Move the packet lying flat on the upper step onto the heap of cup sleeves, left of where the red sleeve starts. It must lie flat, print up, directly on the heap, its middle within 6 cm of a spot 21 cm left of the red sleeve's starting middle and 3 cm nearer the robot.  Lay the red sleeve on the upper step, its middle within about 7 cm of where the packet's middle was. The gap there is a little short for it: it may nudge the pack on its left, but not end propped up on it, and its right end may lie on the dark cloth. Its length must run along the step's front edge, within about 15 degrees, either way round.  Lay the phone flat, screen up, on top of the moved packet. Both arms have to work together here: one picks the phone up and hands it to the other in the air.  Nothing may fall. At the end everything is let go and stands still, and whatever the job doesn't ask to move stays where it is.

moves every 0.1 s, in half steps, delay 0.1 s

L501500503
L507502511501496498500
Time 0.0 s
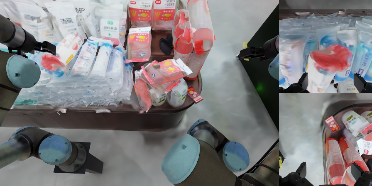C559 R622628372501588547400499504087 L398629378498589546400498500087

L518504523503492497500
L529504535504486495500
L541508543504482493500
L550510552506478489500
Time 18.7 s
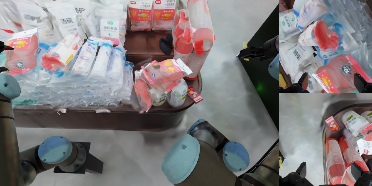C559 R622628372501588547400499504087 L372620363510568573452568444087

L532526597461552529500
L550538617452568537500
L572546627448582544500
L591552628447592548500
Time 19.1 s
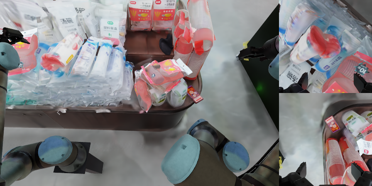C559 R622628372501588547400499504087 L380626382516587547420539454087

L605554618447596546500
L610554603453594541500
L606548583459584535500
L588538560468568527500
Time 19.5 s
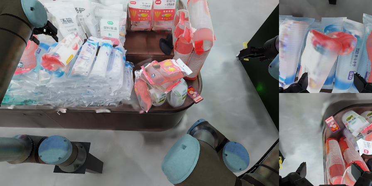C559 R622628372501588547400499504087 L399636401507599510400507501087

L558524536477544518500
L527512515489522509500
L507504504497506503500
hold
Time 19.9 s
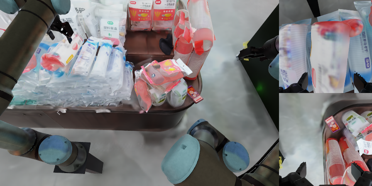C559 R622628372501588547400499504087 L406639406500600500402500520087

hold
hold
hold
L503510497500502500500
L504520495500504500500
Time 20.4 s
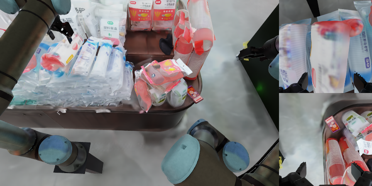C559 R622628372501588547400499504087 L406639406500600500402500520087

L506526496500506500500
L505526497
L505526497500504500500
L503528497
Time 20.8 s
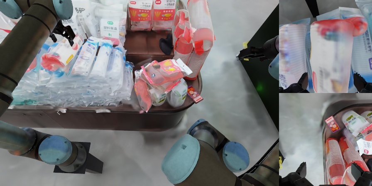C559 R622628372501588547400499504087 L407643405500600500403500523087

L501528498
L500528500
L500528500
L500528500
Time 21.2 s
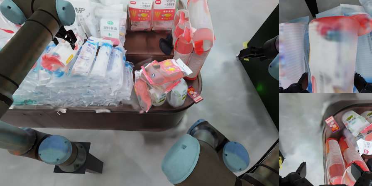C559 R622628372501588547400499504087 L407649405500600500403500524087

L500528500
L500526500
L500526500
L500528500
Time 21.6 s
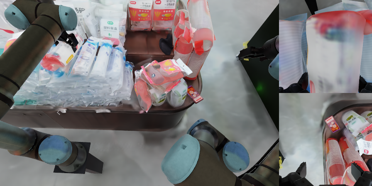C559 R622628372501588547400499504087 L407654405500600500403500524087

L500518500
L500510500
L500502500500500500460
L500502500500500500460
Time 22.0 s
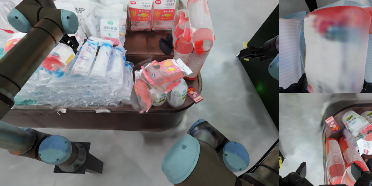C559 R622628372501588547400499504087 L407656405500600500403500524086

L500500500500500500460
L500500500500500500460
L500500500500500500460
L500500500500500500460
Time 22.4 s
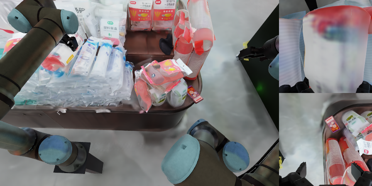C559 R622628372501588547400499504087 L407656405500600500403500524074

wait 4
L500466500
L500432500
L515404501500492500490
L528404499500484500490
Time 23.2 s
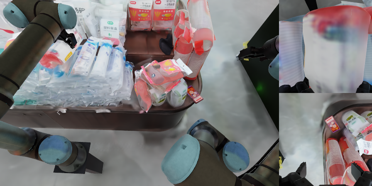C559 R622628372501588547400499504087 L407647405500600500403500523074

L554416496500470500490
L566430496500462500490
L578442494500456500490
L577444496500458500490
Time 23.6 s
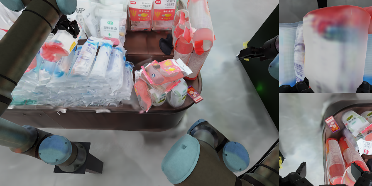C559 R622628372501588547400499504087 L418633404500600500400500501074

L577446496500458500490
L577446496500456500490
L577446496500456500490
L577446496500456500490
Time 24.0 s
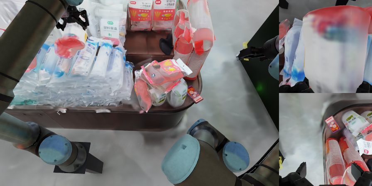C559 R622628372501588547400499504087 L432623403500600500403500474074

L577446496500458500490
L577446496502456501490
L577446496502456501490
L577446496500456500490
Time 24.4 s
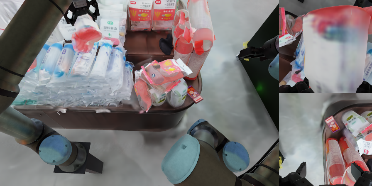C559 R622628372501588547400499504087 L446614402500600500414500449074

L578446494500456500490
L578446494500458500490
L578446494500456500490
L577446496500456500490
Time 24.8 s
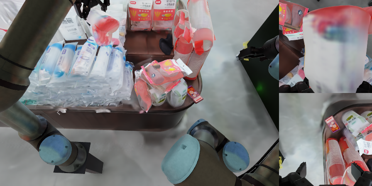C559 R622628372501588547400499504087 L460604401500600500430500428074

L577448496500456500490
L577448496500458500490
L577448496500458500490
L577446496500456500490
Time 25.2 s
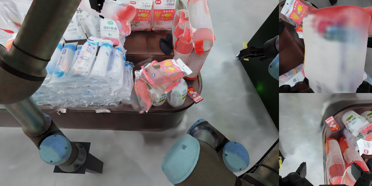C559 R622628372501588547400499504087 L474594400500600500453500412074

L577446496500456500490
L577448496500456500490
L551468498500472500490
L523488499500488500490
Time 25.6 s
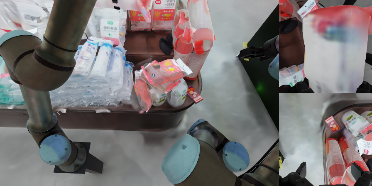C559 R622628372501588547400499504087 L487585400500600500477500403074

hold
hold
hold
L506508508
L525532533500496500490
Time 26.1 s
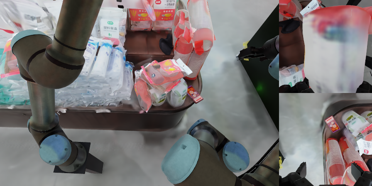C559 R622628372501588547400499504087 L487585400500600500477500403074

L552568567500490500490
L575608600500484500490
L589648621500482500490
L589678632498480499490
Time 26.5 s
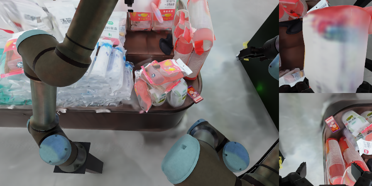C559 R622628372501588547400499504087 L499602415500600501484501401074

L585702633498478499490
L573716625497476501490
L558720612499478502490
L541708593499480502490
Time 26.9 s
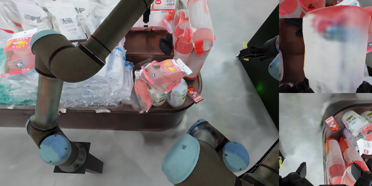C559 R622628372501588547400499504087 L513639438500600500498500400074

L525684573500482500490
L512644552500486500490
L507594532500490500490
L504544514
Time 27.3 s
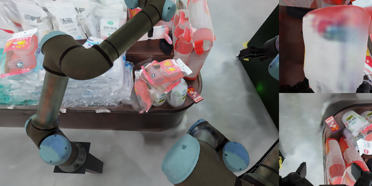C559 R622628372501588547400499504087 L516666448500600500507500400074

L501514503
hold
hold
hold
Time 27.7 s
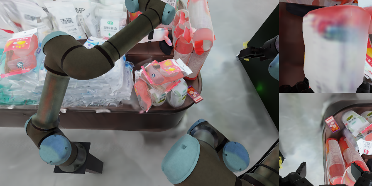C559 R622628372501588547400499504087 L516668449500600500508500400074

hold
L496508507
L492516512
L489526515
L489528515
L489528515
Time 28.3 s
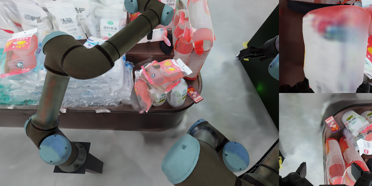C559 R622628372501588547400499504087 L515671451500600500508500400074

L489526515
L491528514
L491528514
L492530510
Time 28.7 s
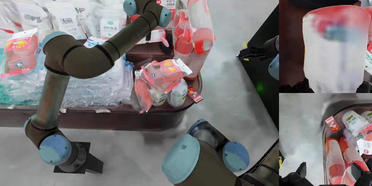C559 R622628372501588547400499504087 L513675454500600500508500400074

L493530508
L496530505
L496530505
L497530503
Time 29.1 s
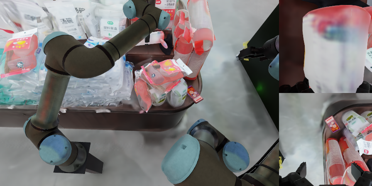C559 R622628372501588547400499504087 L512680455500600500508500400074

L497530503
L497520501
L498512499
L500504500500500500514
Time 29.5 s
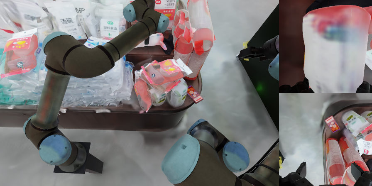C559 R622628372501588547400499504087 L512684455500600500508500400074

L500502500500500500514
L500500500500500500514
L500502500500500500509
hold
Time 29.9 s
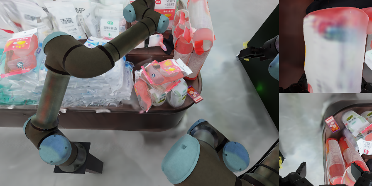C559 R622628372501588547400499504087 L512684455500600500508500400087

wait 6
L500460500
L500422500
L501390496
L502390492
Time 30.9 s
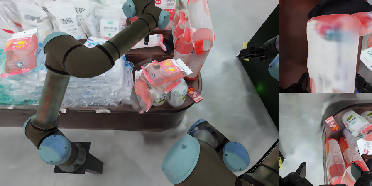C559 R622628372501588547400499504087 L512673455500600500508500400087

L508394463501502492500
L516398438501504484500
L521406408499504477500
L525406405502504475500
